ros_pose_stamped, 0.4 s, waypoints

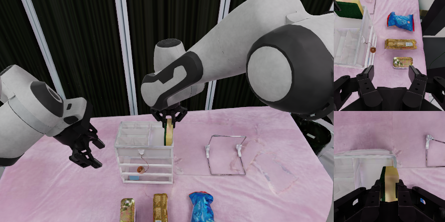R 563 15 269, 0 0 -100, -10 -100 0, 19. L 387 232 339, 1 -46 -89, -100 -1 0, 62. Camera -80 48 940, 73 -3 -68, -5 -100 -1
right_pose: {position: {x: 0.5631, y: 0.0146, z: 0.2692}, orientation: {x: -0.999, y: 0.049, z: -0.001, w: 0.002}}
right_gripper: {position: 0.0188}
left_pose: {position: {x: 0.3868, y: 0.2319, z: 0.3392}, orientation: {x: 0.691, y: -0.683, z: 0.167, w: 0.164}}
left_gripper: {position: 0.0618}

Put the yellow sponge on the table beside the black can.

right_pose: {position: {x: 0.5477, y: -0.0074, z: 0.3298}, orientation: {x: -0.992, y: 0.121, z: 0.017, w: 0.017}}
right_gripper: {position: 0.0003}
left_gripper: {position: 0.0621}
